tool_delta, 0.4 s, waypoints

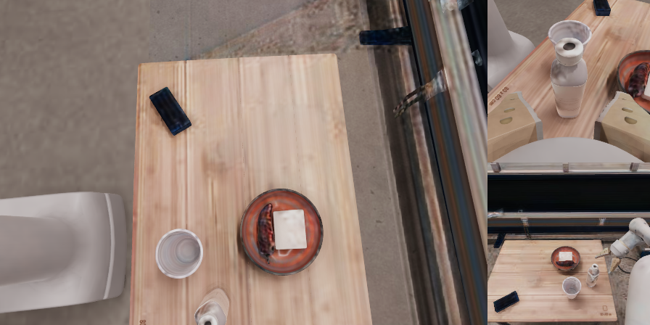R -34 634 -212, -41 64 65, 84 0 54, 105. Camera 810, 0 97 23, 100 0 0

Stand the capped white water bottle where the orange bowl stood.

R499502568500500500501
